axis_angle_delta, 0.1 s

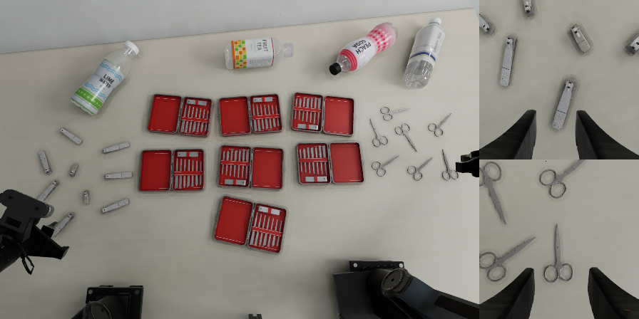R 252 -538 114, 32 -16 -93, -2 -99 16, 44. L 202 423 100, 35 12 -93, -48 -83 -29, 30. Camera 156 -4 702, 24 -1 -97, -9 -100 -1

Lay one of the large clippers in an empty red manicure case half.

right position: -1.0 -2.1 -2.9; rotation: 0.75 0.66 0.07 6.1; gripper: 4.3
left position: -0.9 1.1 -2.5; rotation: -0.46 0.69 -0.56 11.3; gripper: 2.9
